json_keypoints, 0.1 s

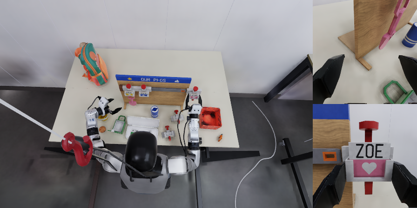R 396 -248 212, 96 0 27, 0 -100 0, 56. L 376 220 105, 63 -70 -35, -72 -69 9, 81. Camera -107 -45 1069, 46 1 -89, 4 -100 1
{"right": {"points": [280.7, -248.2, 179.2, 396.2, -210.1, 211.7, 396.2, -286.2, 211.9]}, "left": {"points": [300.4, 303.5, 147.0, 339.4, 185.0, 109.8, 411.7, 254.7, 100.5]}}

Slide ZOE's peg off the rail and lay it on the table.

{"right": {"points": [264.7, -267.4, 180.7, 380.6, -248.8, 211.2, 380.7, -284.4, 211.6]}}
